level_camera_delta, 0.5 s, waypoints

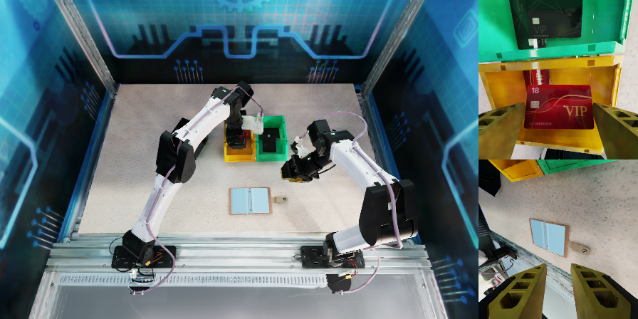R 166 823 407, -55 83 -4, 83 55 6, 29. L 6 861 607, 19 97 13, -4 13 -99, 84. Camera 942, 0 87 50, 100 -1 0

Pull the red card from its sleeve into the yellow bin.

R500500500500500500501 L499529510503499502495
